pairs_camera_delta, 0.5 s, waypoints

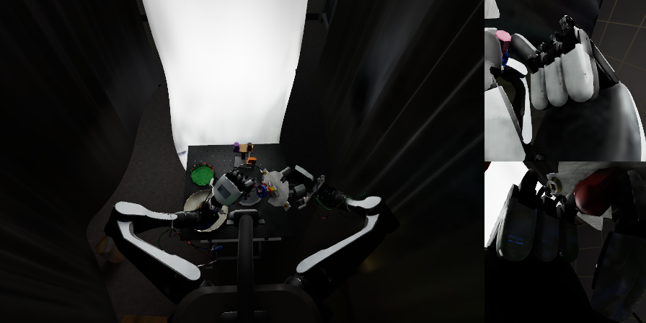R 143 103 1056, -77 11 -63, 46 77 -44, 26, tips 39 97 69, 43 48 76, 23 76 1, 39 72 -12, 53 71 -25. L 37 82 1009, 94 6 33, 28 -67 -68, 10, tips 34 -90 73, 36 -57 80, 15 -76 10, 30 -76 -4, 44 -76 -15. Camera 1157, 1 -54 -84

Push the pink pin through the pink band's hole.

R: position x=-1 y=+1 z=+0 rotation rx=-0.1 ry=+0.0 rz=+0.0 grip=-26 thumb thumb_x=+0 thumb_y=+0 thumb_z=+0 index index_x=+0 index_y=+0 index_z=+0 middle middle_x=+0 middle_y=+0 middle_z=+0 ring ring_x=+0 ring_y=+0 ring_z=+0 | L: position x=+5 y=+7 z=-5 rotation rx=-0.5 ry=+0.7 rz=+0.4 grip=-10 thumb thumb_x=+0 thumb_y=-1 thumb_z=+0 index index_x=+0 index_y=+0 index_z=+0 middle middle_x=+0 middle_y=+0 middle_z=+0 ring ring_x=+0 ring_y=+0 ring_z=+0
